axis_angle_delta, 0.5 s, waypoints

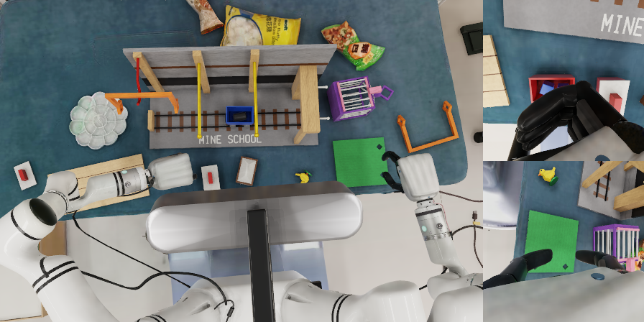R 291 -376 149, 35 39 -85, 91 8 41, 30, tips 1 99 120, -13 126 147, -18 70 92, -34 75 80, -51 77 69. L 329 160 68, -1 -1 -100, 4 -100 1, 26, tips -2 98 118, 17 123 146, 20 69 88, 37 74 78, 53 78 69. Camera 193 3 1127, 15 -1 -99, -10 -100 0

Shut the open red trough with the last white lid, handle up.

right position: 0.0 0.0 0.0; rotation: 0.11 0.18 0.98 0.1; gripper: 3.5; thumb: 0.0 0.0 0.0; index: 0.0 -0.1 0.0
left position: 0.3 0.3 1.7; rotation: 0.62 -0.58 0.53 0.6; gripper: 3.2; thumb: 0.0 0.0 0.0; index: 0.0 -0.1 0.0
